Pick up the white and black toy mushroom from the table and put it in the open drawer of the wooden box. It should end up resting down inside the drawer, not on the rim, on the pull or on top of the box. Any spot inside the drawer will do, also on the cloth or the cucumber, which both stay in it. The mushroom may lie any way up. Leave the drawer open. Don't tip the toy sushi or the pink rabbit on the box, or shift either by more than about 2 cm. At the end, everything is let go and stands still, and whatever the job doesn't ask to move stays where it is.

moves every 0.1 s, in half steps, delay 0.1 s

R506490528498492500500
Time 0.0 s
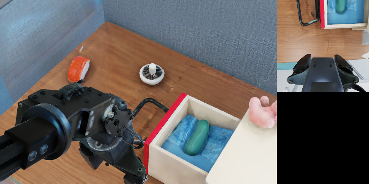C549 R492627320508599506418503558056

R504480554496484504500
R501484550494484506500
R497490550492484507500
R498488560492484507500
R499488572494482506500
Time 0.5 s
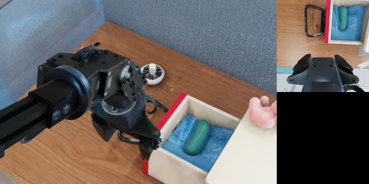C549 R497622331509599506413504549056

R493494549494488506500
R493500549494488506500
R496498562494486506500
R499498574494484506500
R493504551492488507500
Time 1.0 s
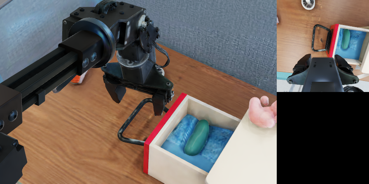C549 R501618345508600505408505539056

R493506551494488506500
R496508562492484507500
R497508574495482508500
R489512551495488508500
R489518551494488506500
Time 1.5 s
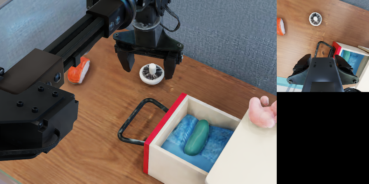C549 R504618360506600503404505529056

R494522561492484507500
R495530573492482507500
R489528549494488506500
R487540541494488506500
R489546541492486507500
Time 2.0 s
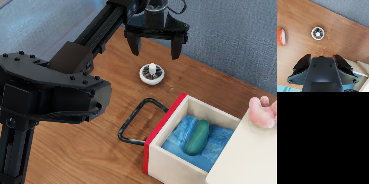C549 R508622373505600502402505519056

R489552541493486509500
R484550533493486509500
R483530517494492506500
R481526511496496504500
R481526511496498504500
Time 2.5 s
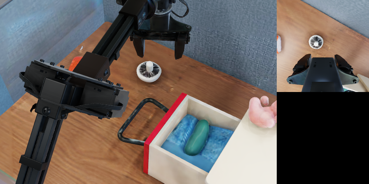C549 R510630380504600500401504512056

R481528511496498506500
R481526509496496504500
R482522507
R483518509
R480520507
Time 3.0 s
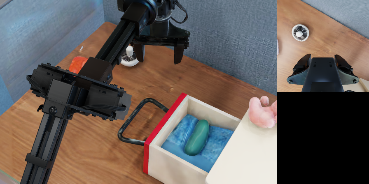C549 R510635381503600499401504511056

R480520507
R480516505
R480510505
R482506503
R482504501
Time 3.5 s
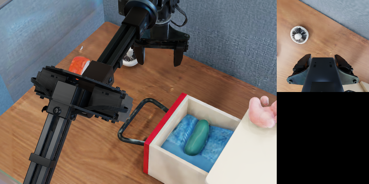C549 R510637382503600498401504511056

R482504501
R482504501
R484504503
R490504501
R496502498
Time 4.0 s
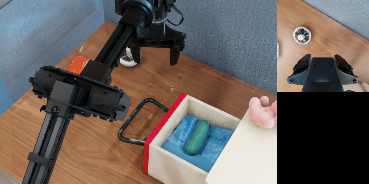C549 R508637383503600499400503509056

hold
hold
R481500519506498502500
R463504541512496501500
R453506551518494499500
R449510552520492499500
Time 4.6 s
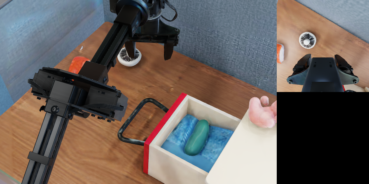C549 R504638387502600503400501508056

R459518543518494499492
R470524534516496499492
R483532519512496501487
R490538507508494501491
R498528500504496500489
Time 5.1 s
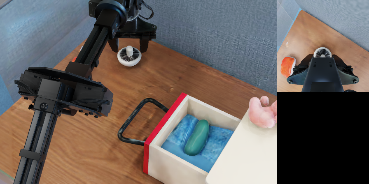C549 R496644395501599516400501503043

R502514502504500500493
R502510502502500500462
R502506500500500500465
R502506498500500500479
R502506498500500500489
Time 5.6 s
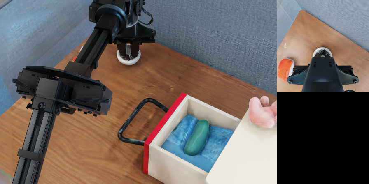C549 R496646396501598519400501502012

R502506498500500500489
R502506500500498500489
R502490498
R502474498
R505448492
